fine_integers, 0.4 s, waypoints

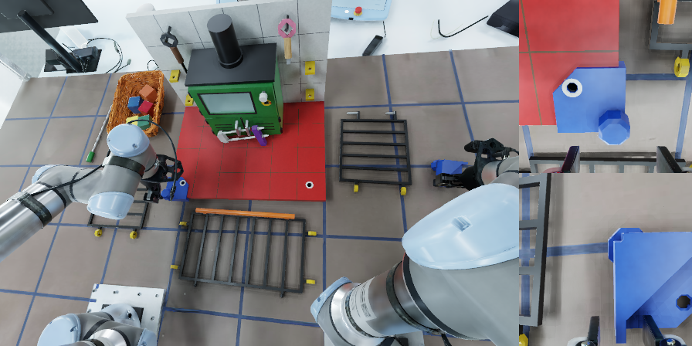R 482 -592 37, 25 23 -94, -1 -97 -24, 36. L 419 259 136, 0 25 -97, -100 0 0, 63. Camera 160 -198 895, 37 18 -91, 7 -98 -16
48182,-59211,3692,-28770,644,-3611,3595,41856,25929,13646,-20856,20837,2718,6251

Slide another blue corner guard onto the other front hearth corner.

48249,-58992,3251,-28698,675,-3467,0,41851,25933,13647,-20855,20836,2716,6197
